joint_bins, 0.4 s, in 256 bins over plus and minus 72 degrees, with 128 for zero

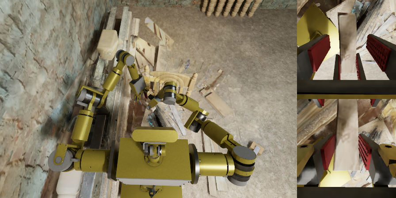R joints -36 113 -148 94 39 -113 -147, 413 26 417, 16 31 -94, 79 -60 -6, 34. L joints -12 97 136 34 -77 -122 82, 450 73 433, -16 -20 -97, 78 -62 0, 57. Camera -151 12 1445, 52 2 -86, 3 -100 -1

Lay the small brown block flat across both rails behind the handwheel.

128 128 128 128 128 128 128 46 134 128 129 133 129 131 126 170
